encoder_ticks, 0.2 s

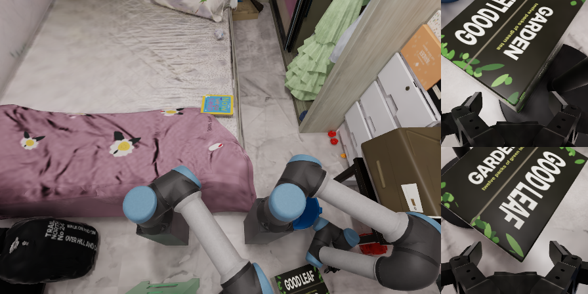R joints 56 0 115 -202 -122 95, -196 -545 185, -42 33 -85, 62 78 -1, 85. L joints -325 3 53 -136 -58 -109, -428 -372 184, 42 -34 -84, -63 -78 0, 85. Camera -188 -16 1557, 47 -1 -88, -2 -100 0
2684,2043,3353,-246,662,3133,85,-1647,2077,2654,502,1386,809,85

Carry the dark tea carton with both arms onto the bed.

2683,2085,3317,-261,670,3131,85,-1642,2110,2635,475,1386,815,85
